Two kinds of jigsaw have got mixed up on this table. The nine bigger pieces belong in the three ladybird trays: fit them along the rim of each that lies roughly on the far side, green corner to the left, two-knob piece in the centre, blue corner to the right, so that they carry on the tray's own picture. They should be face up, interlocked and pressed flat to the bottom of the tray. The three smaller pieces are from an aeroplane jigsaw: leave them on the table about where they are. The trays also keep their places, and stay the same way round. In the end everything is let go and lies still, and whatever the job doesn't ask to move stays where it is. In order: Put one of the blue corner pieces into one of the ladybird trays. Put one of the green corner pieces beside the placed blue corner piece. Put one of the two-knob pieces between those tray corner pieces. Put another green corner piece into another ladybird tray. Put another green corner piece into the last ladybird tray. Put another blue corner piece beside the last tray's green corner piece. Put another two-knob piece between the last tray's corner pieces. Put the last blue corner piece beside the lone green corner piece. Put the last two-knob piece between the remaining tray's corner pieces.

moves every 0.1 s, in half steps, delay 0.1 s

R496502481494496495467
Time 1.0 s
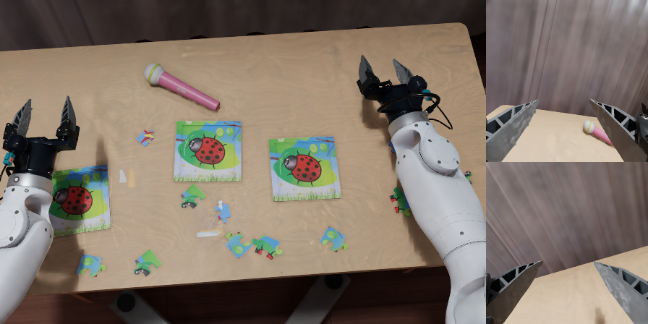C568 R571735402477512597589542516082e596701266 L410723371504498600596474495083e394695234

R492506465489490493467
R487514432480482484480
R484520408472476477500
R483524398473472475500
R485530398473472473500
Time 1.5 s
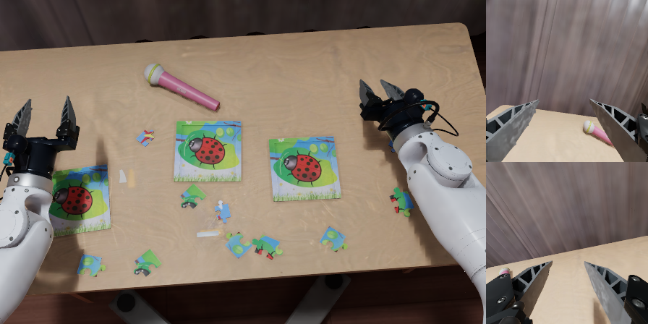C568 R566738385464533587591533525050e607693258 L410723371504498600596474495083e394695234

R485538398473470471500
R485538400475470471500
R485542400475470471500
R481544399475468471500
R480544401477468471500
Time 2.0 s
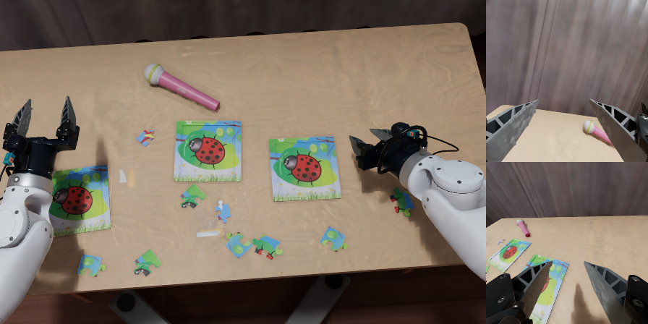C568 R560749359455562564588518544050e616680251 L410723371504498600596474495083e394695234

R478544401479468470500
R476540403479466470500
R474536403479466472500
R476530407483466472500
R474528405483464470500
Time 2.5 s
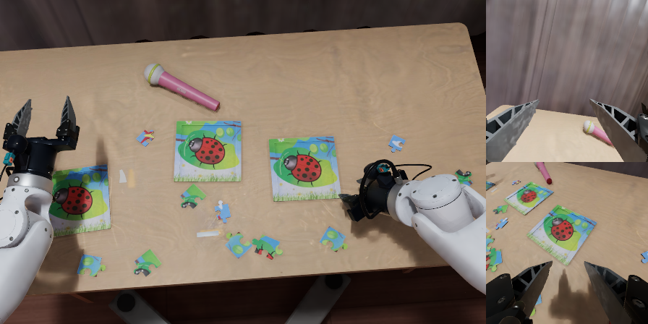C568 R555760335459582540576507565050e618675249 L410723371504498600596474495083e394695234

R472524404483464470500
R470518404483464470500
R474510427488472479500
R477504451493480487500
R488502477497490494500
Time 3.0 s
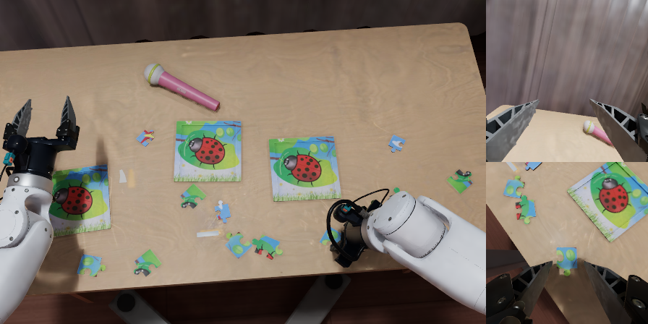C568 R550765313474595518555500583050e618675250 L410723371504498600596474495083e394695234

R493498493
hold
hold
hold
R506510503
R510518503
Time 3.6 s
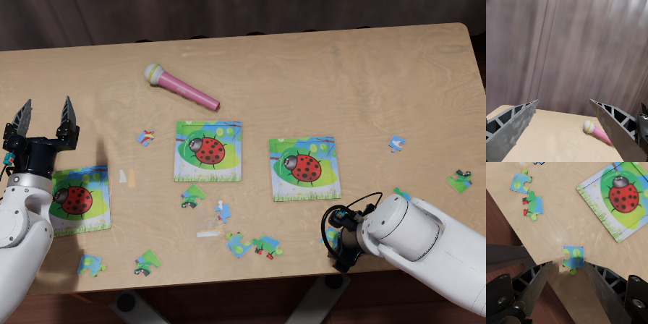C568 R549765311475595516553500585050e618676250 L410723371504498600596474495083e394695234

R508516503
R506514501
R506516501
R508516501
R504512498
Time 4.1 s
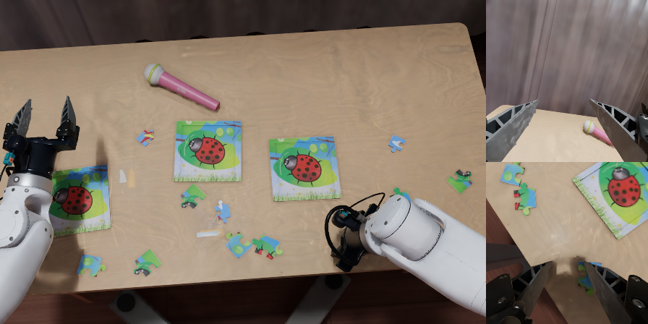C568 R551769312475595516553500585050e618677250 L410723371504498600596474495083e394695234

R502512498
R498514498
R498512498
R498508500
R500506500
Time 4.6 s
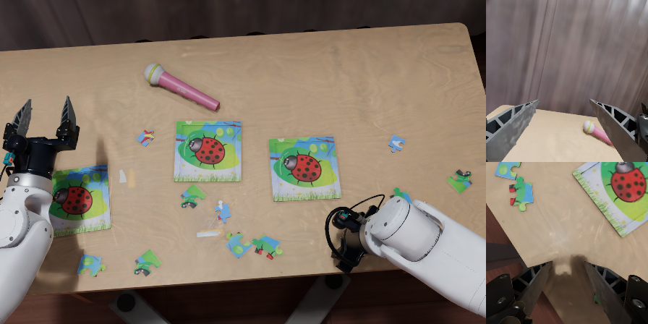C568 R552771312475595516553500585050e617677251 L410723371504498600596474495083e394695234

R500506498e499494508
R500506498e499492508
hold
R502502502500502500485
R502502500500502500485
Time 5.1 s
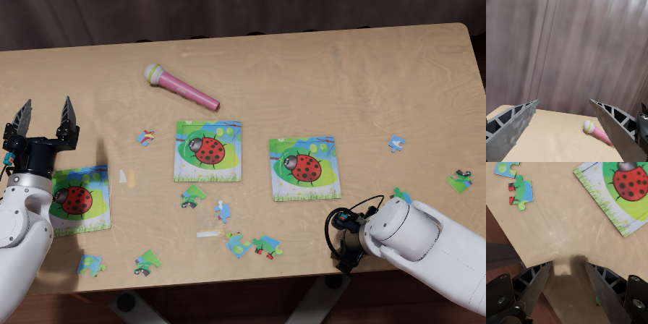C568 R552772312475595516553500585047e617677252 L410723371504498600596474495083e394695234

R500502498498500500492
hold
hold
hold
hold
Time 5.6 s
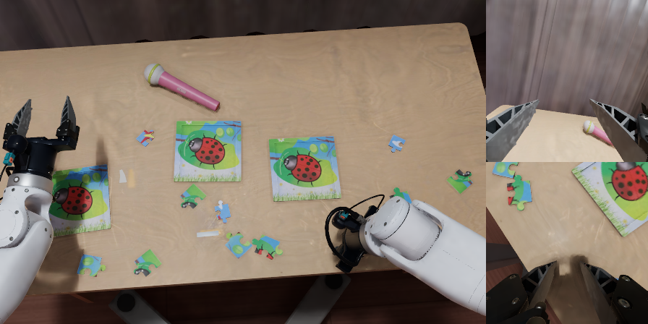C568 R552772313475595516553500585036e617676251 L410723371504498600596474495083e394695234

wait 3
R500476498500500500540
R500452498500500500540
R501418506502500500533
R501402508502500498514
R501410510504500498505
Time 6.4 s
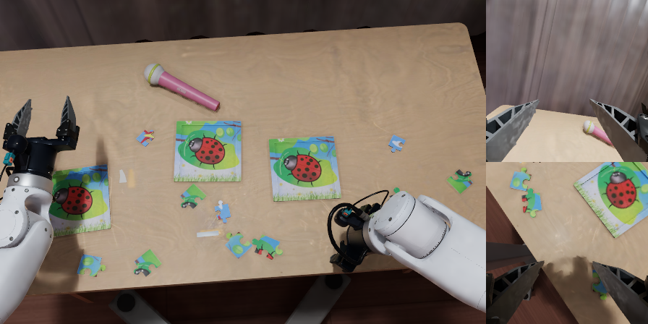C568 R552762311475596514553502585079e619672250 L410723371504498600596474495083e394695234

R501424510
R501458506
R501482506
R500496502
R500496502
